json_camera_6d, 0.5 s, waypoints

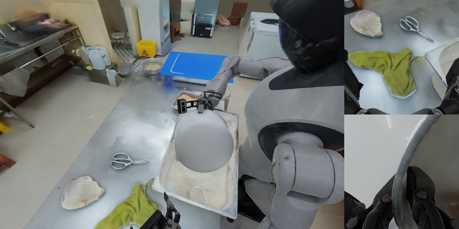R 111 -3 574, -33 26 -91, 9 97 24, 7. L -75 299 456, -68 -31 66, 70 -55 46, 121. Camera 773, 0 -67 -75
{"right": {"position": [0.111, -0.003, 0.574], "rotation": [-0.938, 0.003, 0.347, 0.093, 0.965, 0.244], "gripper": 0.007}, "left": {"position": [-0.075, 0.299, 0.456], "rotation": [-0.222, -0.776, -0.591, 0.696, -0.550, 0.461], "gripper": 0.121}}

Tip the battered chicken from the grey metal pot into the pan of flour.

{"right": {"position": [0.111, -0.005, 0.573], "rotation": [-0.939, 0.010, 0.342, 0.091, 0.971, 0.220], "gripper": 0.000}, "left": {"position": [-0.075, 0.299, 0.456], "rotation": [-0.222, -0.776, -0.591, 0.696, -0.550, 0.461], "gripper": 0.121}}
